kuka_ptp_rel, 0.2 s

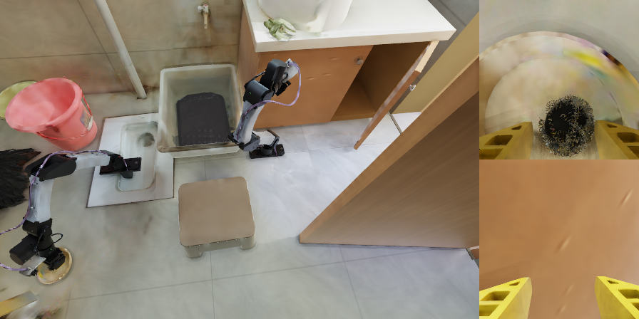R joints -51 44 112 -91 -18 26, 88 -426 474, 80 -49 -35, -60 -61 -51, 46. L joints 154 128 88 -22 1 2, -467 633 17, -42 22 -88, 48 88 0, 45. Camera -695 -140 1164, 50 -8 -86, -12 -99 2

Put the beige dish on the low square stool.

R: GRIP(44.5)
L: PTP_REL {A1 1.31, A2 -5.46, A3 -4.50, A4 0.19, A5 0.96, A6 -1.57}
L: GRIP(46.4)
